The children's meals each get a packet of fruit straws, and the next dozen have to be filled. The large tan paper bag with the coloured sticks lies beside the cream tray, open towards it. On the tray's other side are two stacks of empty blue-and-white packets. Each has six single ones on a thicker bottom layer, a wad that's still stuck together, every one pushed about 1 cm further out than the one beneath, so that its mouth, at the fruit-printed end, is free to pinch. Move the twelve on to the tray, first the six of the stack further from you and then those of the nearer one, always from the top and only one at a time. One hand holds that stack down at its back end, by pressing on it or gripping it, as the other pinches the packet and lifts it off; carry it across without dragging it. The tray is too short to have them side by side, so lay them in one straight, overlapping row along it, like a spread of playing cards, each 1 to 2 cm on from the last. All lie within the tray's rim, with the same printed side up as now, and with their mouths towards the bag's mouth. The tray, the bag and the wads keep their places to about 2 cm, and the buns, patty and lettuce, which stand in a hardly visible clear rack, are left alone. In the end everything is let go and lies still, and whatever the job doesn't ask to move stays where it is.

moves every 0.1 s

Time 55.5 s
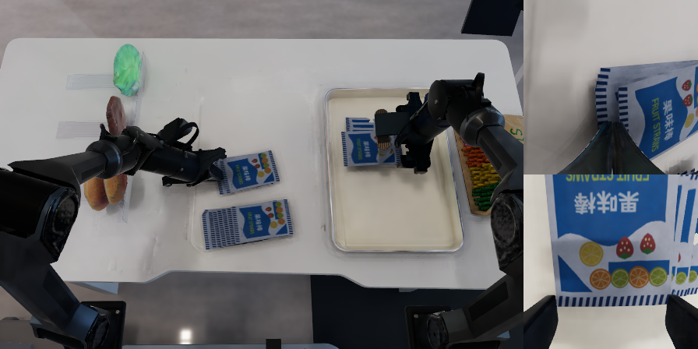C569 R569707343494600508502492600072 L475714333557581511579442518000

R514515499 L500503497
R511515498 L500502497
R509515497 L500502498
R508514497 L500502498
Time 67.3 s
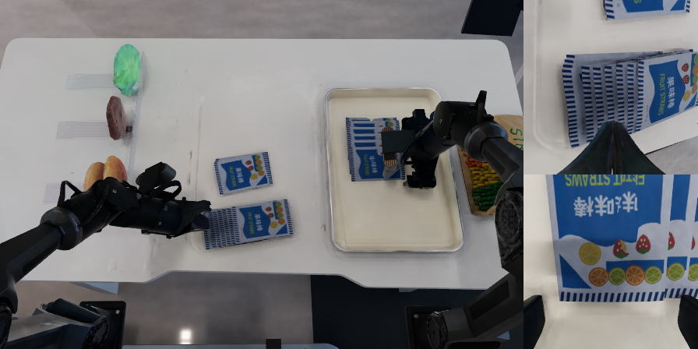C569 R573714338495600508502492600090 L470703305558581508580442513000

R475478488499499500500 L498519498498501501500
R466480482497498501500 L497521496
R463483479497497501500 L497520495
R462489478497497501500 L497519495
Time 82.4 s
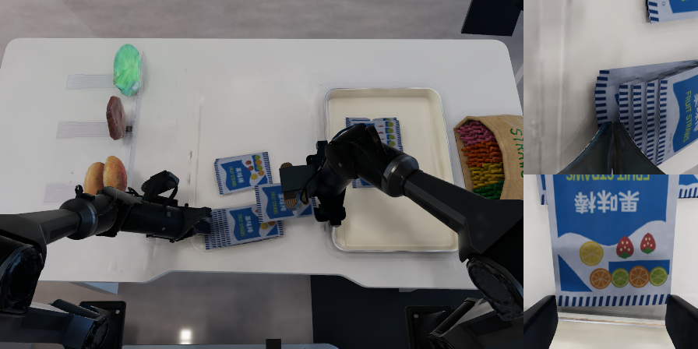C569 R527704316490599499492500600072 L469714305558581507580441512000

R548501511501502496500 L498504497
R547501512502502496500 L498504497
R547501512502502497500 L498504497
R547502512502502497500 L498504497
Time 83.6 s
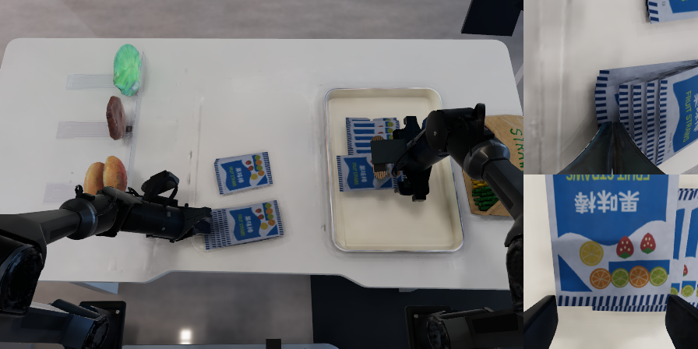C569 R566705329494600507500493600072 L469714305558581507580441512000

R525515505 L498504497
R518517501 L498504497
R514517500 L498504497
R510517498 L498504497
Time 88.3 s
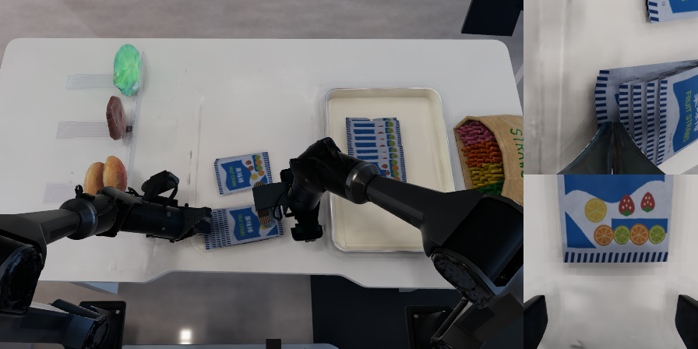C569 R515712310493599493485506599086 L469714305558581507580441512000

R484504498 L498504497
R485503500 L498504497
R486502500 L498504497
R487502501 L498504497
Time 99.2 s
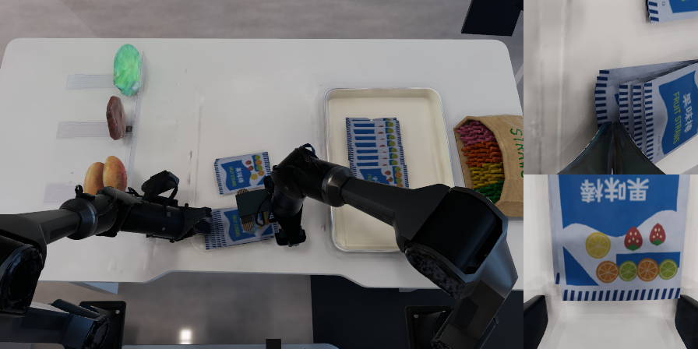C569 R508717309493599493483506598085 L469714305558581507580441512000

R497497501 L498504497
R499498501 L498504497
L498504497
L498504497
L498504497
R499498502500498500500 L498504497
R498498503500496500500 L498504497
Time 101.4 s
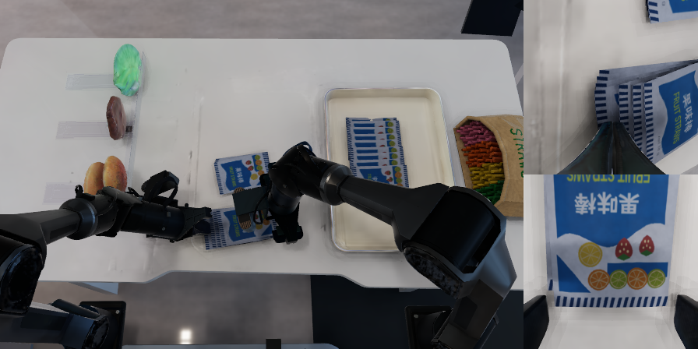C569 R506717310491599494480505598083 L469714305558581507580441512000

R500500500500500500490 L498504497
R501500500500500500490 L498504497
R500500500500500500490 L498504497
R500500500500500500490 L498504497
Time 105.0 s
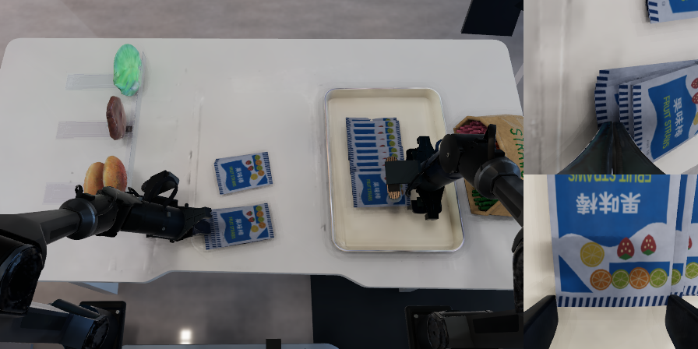C569 R573712323496600507501493600072 L469714305558581507580441512000

R502511501 L498504497
R501508501 L498504497
R501505501 L498504497
R501503501 L498504497
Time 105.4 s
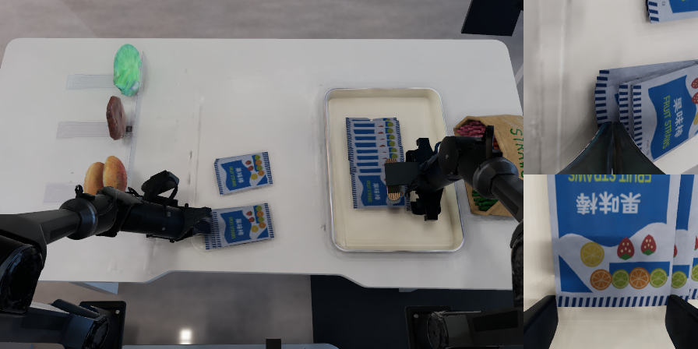C569 R573714323496600507501493600072 L469714305558581507580441512000

R501502501 L498504497
R500502501 L498504497
R500502501 L498504497
L498504497
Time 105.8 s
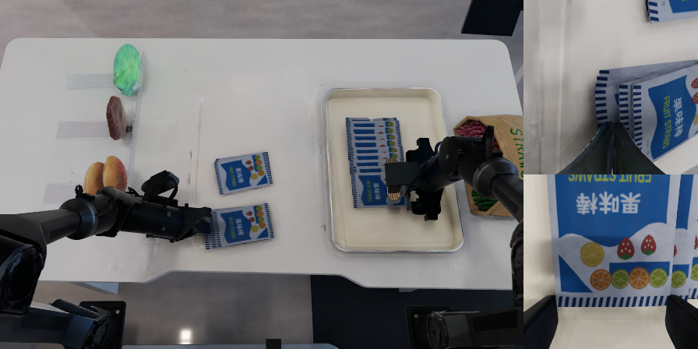C569 R574714323496600507501493600072 L469714305558581507580441512000

L498504497
L498504497
L498504497
L498504497
L498504497
L498504497
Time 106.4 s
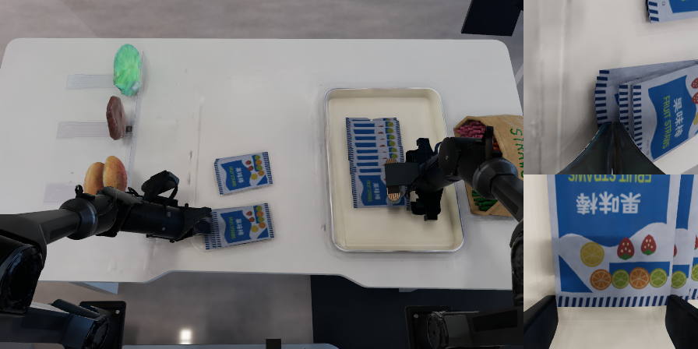C569 R574715323496600508501492600072 L469714305558581507580441512000

R497495499500500500515 L498504497
R495490499500500500515 L498504497
R484483496499499500510 L498504497
R475477495499498500500 L498504497
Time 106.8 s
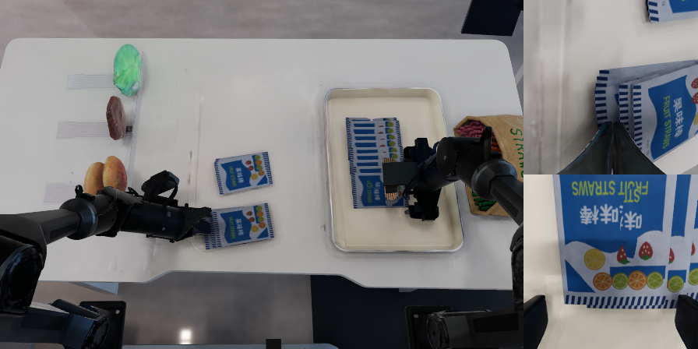C569 R572714323495600508502492600085 L469714305558581507580441512000

R466477493498497500500 L498504497
R463480493498497500500 L498504497
R461485492498496500500 L498504497
R461489492498496500500 L498504497
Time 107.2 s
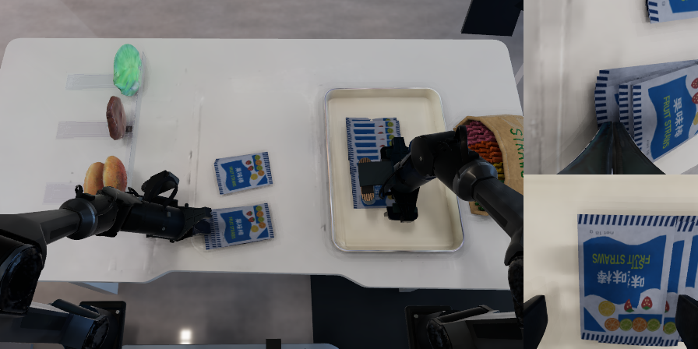C569 R558709320494600504499496600086 L469714305558581507580441512000

R460491492498496500500 L498504497
R460493492498497500500 L498504497
R460495492498497500500 L498504497
R460497492498497500500 L498504497
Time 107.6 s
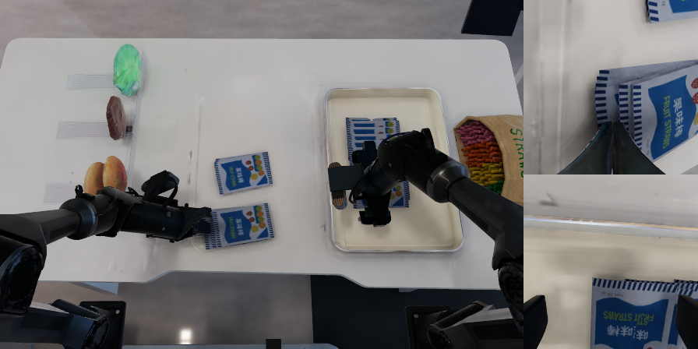C569 R545707317493600502495497600086 L469714305558581507580441512000

R460497491498496500500 L498504497
R459497491498496500500 L498504497
R459496491497496500500 L498504497
R459496491497497500500 L498504497
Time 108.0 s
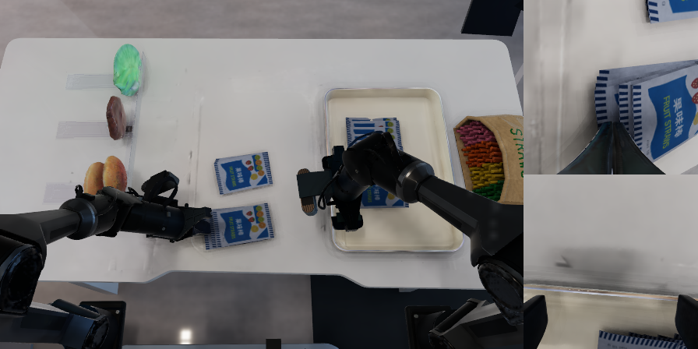C569 R533708315492600500491499600086 L469714305558581507580441512000

R459497491497497500500 L498504497
R458497490497497501500 L498504497
R459499490497497501500 L498504497
R460501490498497501500 L498504497
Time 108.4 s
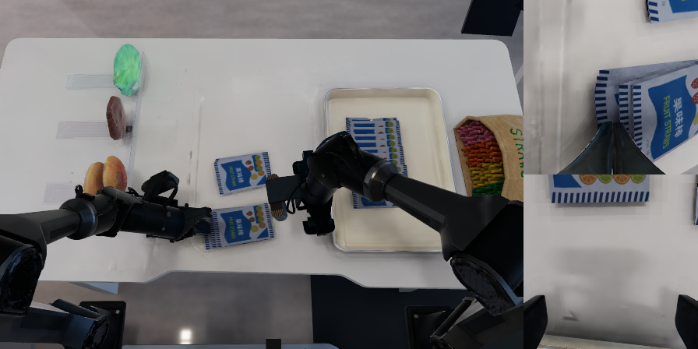C569 R520708313492600497487502599086 L469714305558581507580441512000

R464506491498498500500 L498504497
R469508492498498500500 L498504497
R475507494 L498504497
R479506496 L498504497
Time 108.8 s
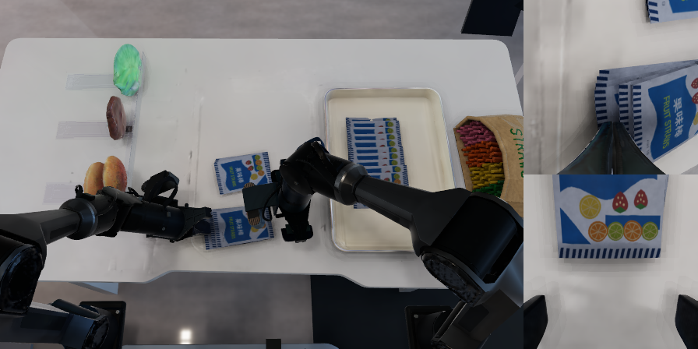C569 R511712310493600494485505599086 L469714305558581507580441512000

R483505497500499501500 L498504497
R485504498 L498504497
R487503500 L498504497
R487502501 L498504497
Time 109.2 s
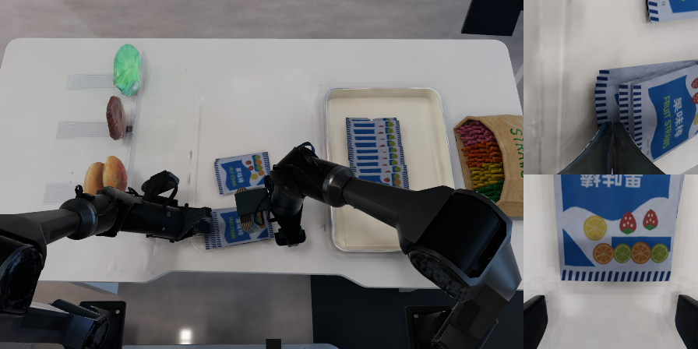C569 R508716309494600492485506599086 L469714305558581507580441512000

R488502501 L498504497
R488502501 L498504497
R488502501 L498504497
R490500501 L498504497
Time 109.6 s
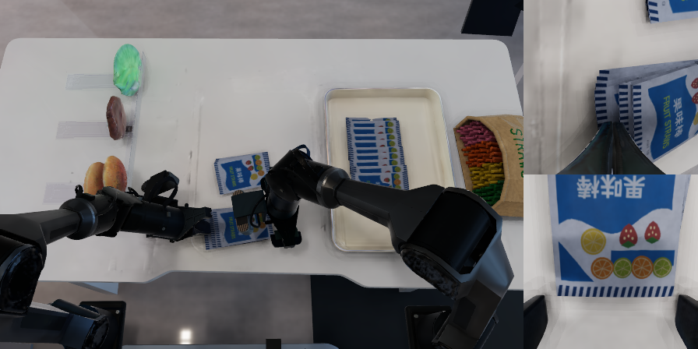C569 R506718308494600493485506599086 L469714305558581507580441512000

R492498501 L498504497
R493496502 L498503497
R493495501 L498504497
R494495501 L498504497
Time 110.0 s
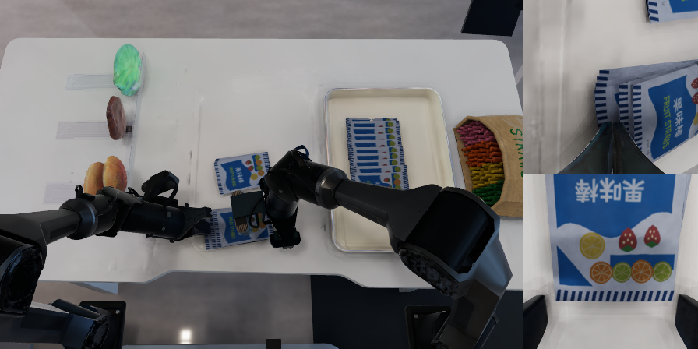C569 R506718309493600493485506599086 L469714305558581507580441512000

R494495501 L498504497
R495496501 L498504497
R497497501 L498504497
R498498501 L498504497
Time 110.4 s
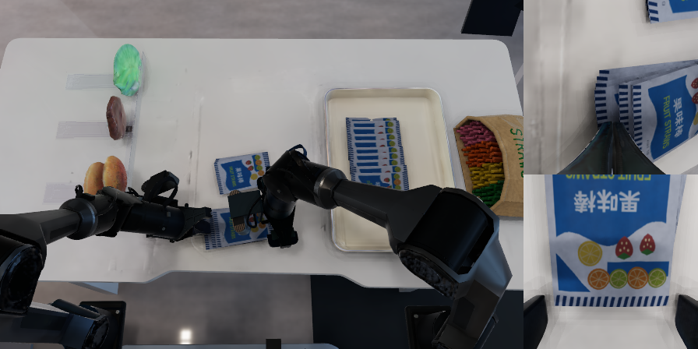C569 R504717309493600494484505599086 L469714305558581507580441512000

L498504497
L498504497
L498504497
L498504497
R500500499500500500495 L498504497
R500500500500500500495 L498504497
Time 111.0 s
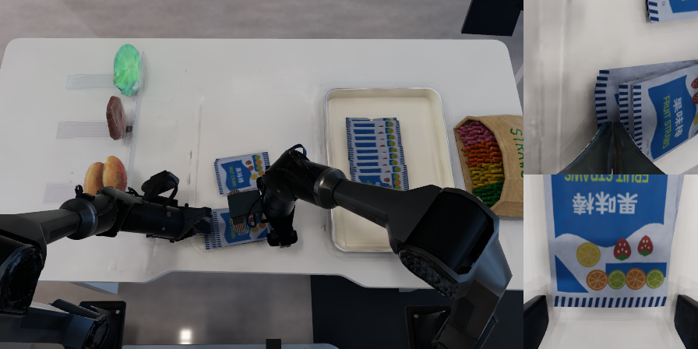C569 R504717309492600494484505599083 L469714305558581507580441512000

R500500500500500500490 L498504497
R500500500500500500490 L498504497
R500500500500500500490 L498504497
R500500500500500500490 L498504497
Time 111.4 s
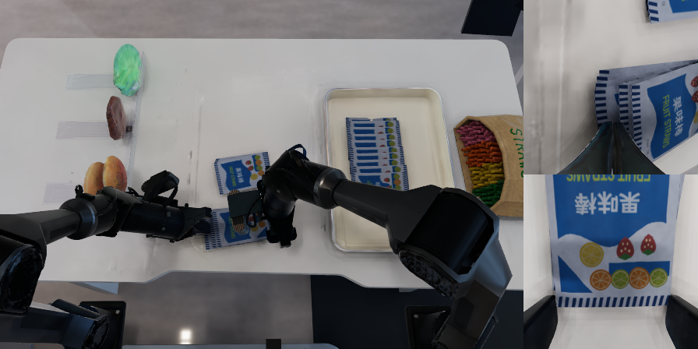C569 R504717309492600494484505599072 L469714305558581507580441512000

R502496500500500500490 L498504497
R503492500500500500495 L498504497
R509482501500500500495 L498504497
R515474503501501500495 L498504497
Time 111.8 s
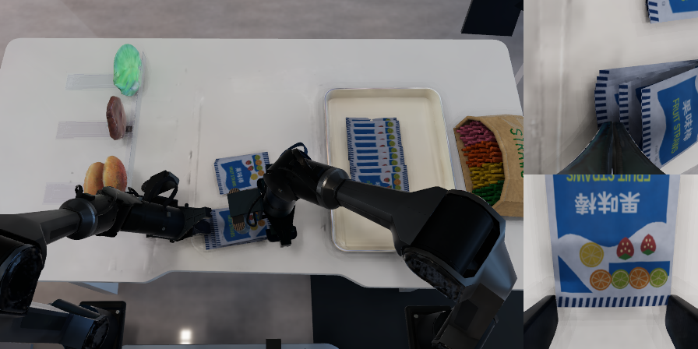C569 R504714309491599495484504599072 L469714305558581507580441512000

R525472503501502499505 L498504497
R534475505501503498500 L498504497
R542484505501503497500 L498504497
R547491505501502496500 L498504497
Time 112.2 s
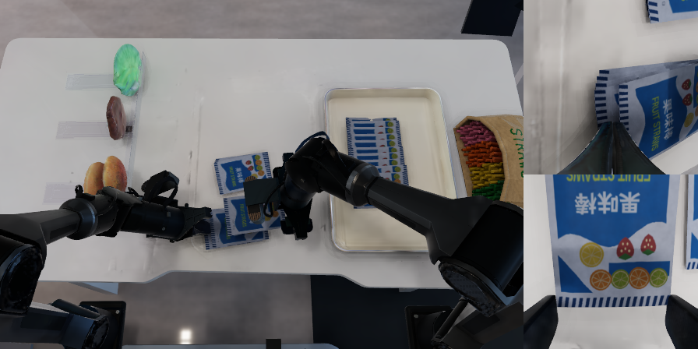C569 R512705311489599497489501599072 L469714305558581507580441512000

R549497506501501496500 L498504497
R550500506501501496500 L498504497
R549502506501501496500 L498504497
R549502506502501496500 L498504497
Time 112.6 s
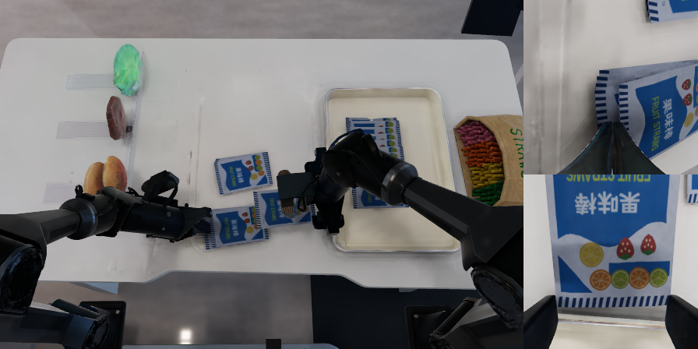C569 R526704312491600498492501600072 L469714305558581507580441512000

R548503506502501496500 L498504497
R547503507503502497500 L498504497
R546502507503502497500 L498504497
R546502507503501498500 L498504497
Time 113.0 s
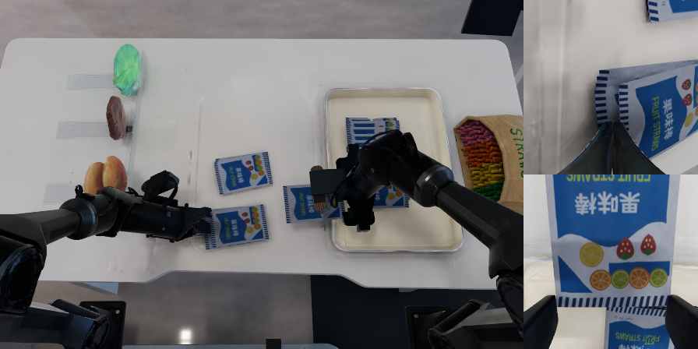C569 R540704314493600501496499600072 L469714305558581507580441512000

R546502507503501498500 L498504497
R546503507503501498500 L498504497
R546503506502501497500 L498504497
R546503506502501497500 L498504497
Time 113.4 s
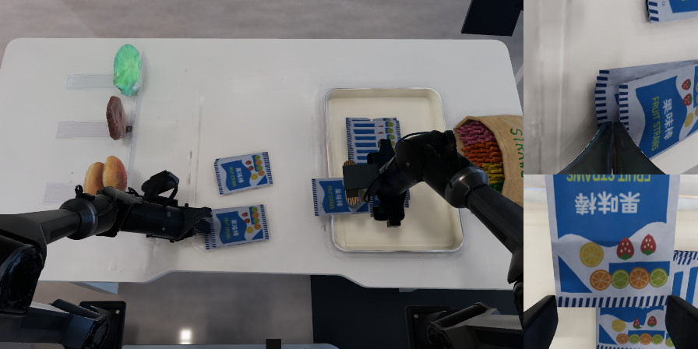C569 R552704317493600504499496600072 L469714305558581507580441512000

R545504505502501497500 L498503497
R544505505502501498500 L498504497
R538511504502501498500 L498504497
R532515502 L498504497
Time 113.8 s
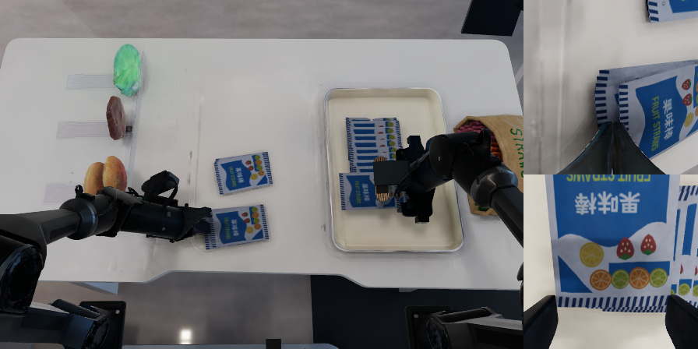C569 R567705319495600507501493600072 L469714305558581507580441512000

R524516500501500498500 L498504497
R518518499 L498504497
R512518498 L498504497
R509517497 L498504497
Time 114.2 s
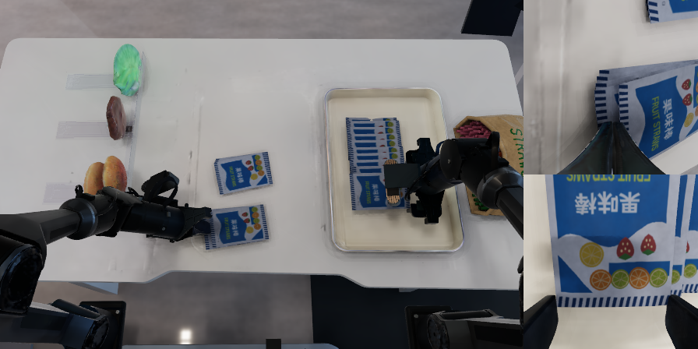C569 R571708320496600509501491600072 L469714305558581507580441512000

R507516497 L498504497
R506515496 L498504497
R505514496 L498504497
R505514495 L498504497
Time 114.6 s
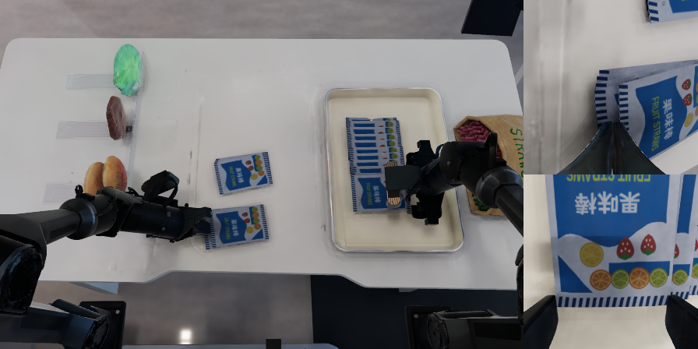C569 R573711320496599509501491600072 L469714305558581507580441512000

R504514495 L498504497
R504512495 L498504497
R503509495 L498504497
R503507495 L498504497
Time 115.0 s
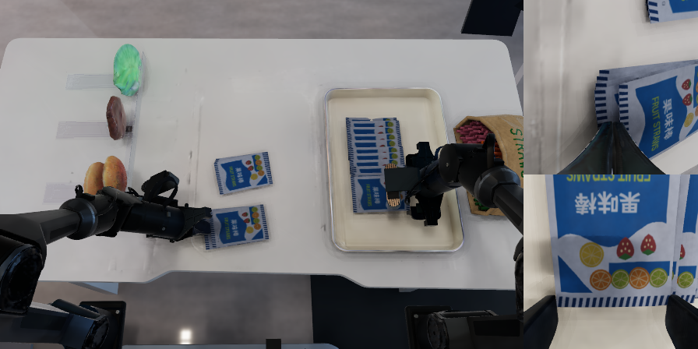C569 R573713321496599509501491600072 L469714305558581507580441512000

R503506495 L498504497
R503506494 L498504497
R503506494 L498504497
R502504496 L498504497
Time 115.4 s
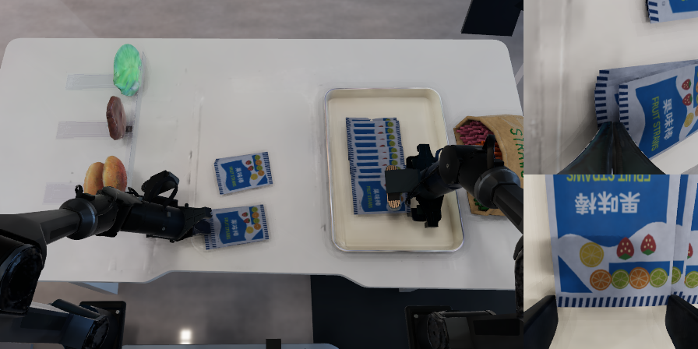C569 R573714320496600508501492600072 L469714305558581507580441512000

R501503498 L498504497
L498504497
L498504497
L498504497
L498504497
L498504497
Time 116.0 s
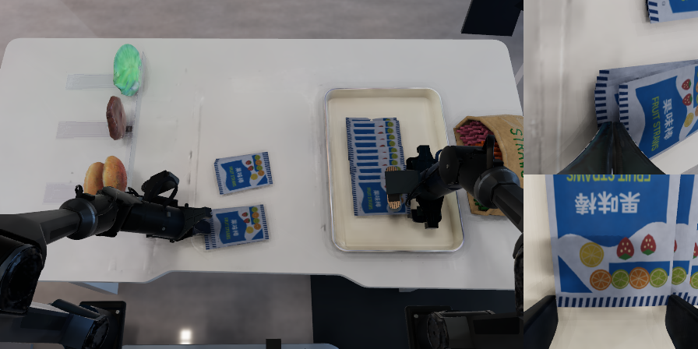C569 R574715319496600507501493600072 L469714305558581507580441512000

R497495499500501500515 L498504497
R495489499500500500515 L498504497
R484482497500499501510 L498504497
R473476496499498501500 L498504497
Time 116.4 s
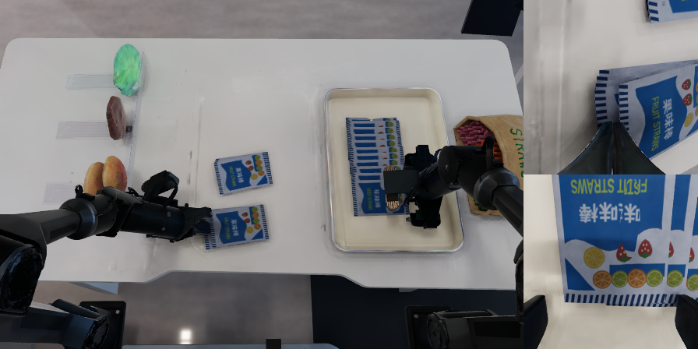C569 R571713319495600507501493600086 L469714305558581507580441512000

R464477495 L498504497
R460480494498498500500 L498504497
R458486493498498500500 L498504497
R458489493498497500500 L498504497
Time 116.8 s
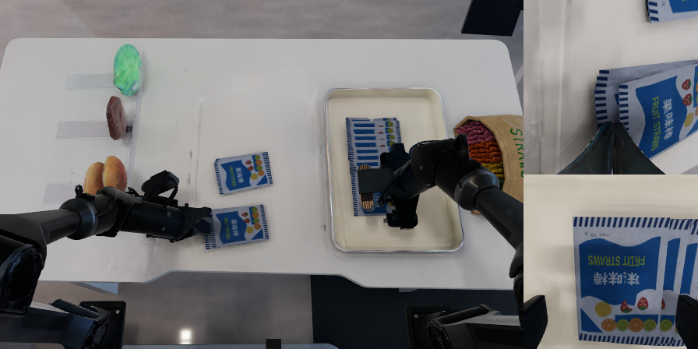C569 R558708317494600505499495600086 L469714305558581507580441512000

R458492494498497500500 L498504497
R458495494498497500500 L498504497
R458496493497497500500 L498504497
R458497493497497500500 L498504497
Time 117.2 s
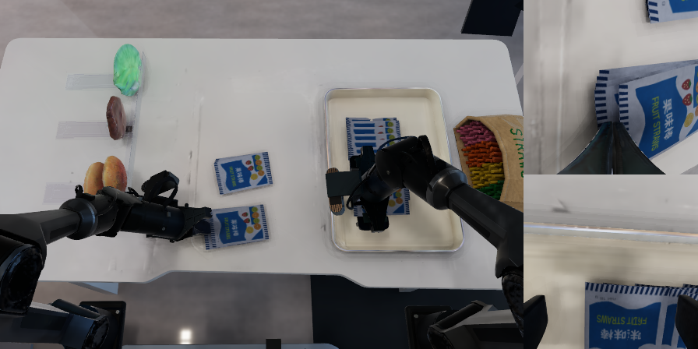C569 R544707315493600502495497600086 L469714305558581507580441512000

R457497493498497500500 L498504497
R457497492498497500500 L498504497
R456496492498498500500 L498504497
R456496492497498500500 L498504497
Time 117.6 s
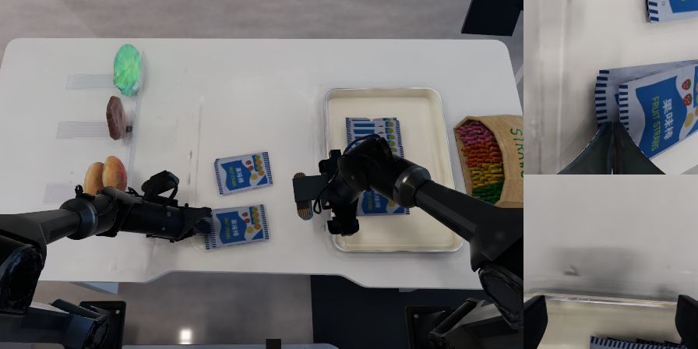C569 R530708313492600500492499600086 L469714305558581507580441512000

R456497492497498500500 L498504497
R456498492497497500500 L498504497
R458500491497498501500 L498504497
R459502491497498501500 L498504497
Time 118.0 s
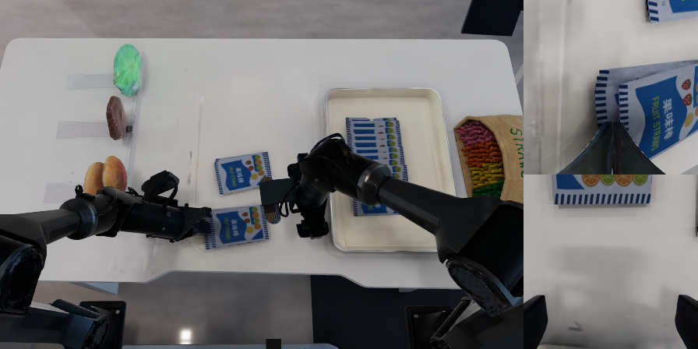C569 R516709311492600497489502599086 L469714305558581507580441512000

R464506492498498501500 L498504497
R469508493 L498504497
R475508494498499500500 L498504497
R479507496 L498504497
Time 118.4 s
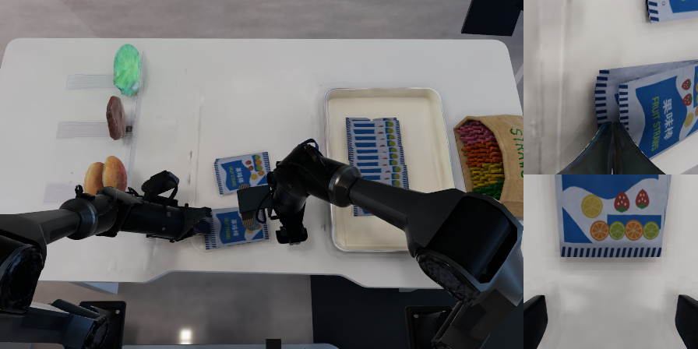C569 R508713309493600494487505599086 L469714305558581507580441512000

R482506497 L498504497
R485505498 L498504497
R487503499 L498504497
R487502500 L498504497
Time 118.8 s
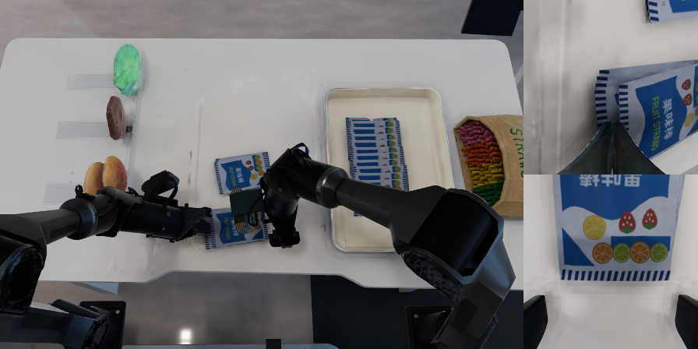C569 R505716308494600492487507599086 L469714305558581507580441512000

R488502501502499502500 L498504497
R488503501502499502500 L498504497
R488503501 L498504497
R490500501 L498503497
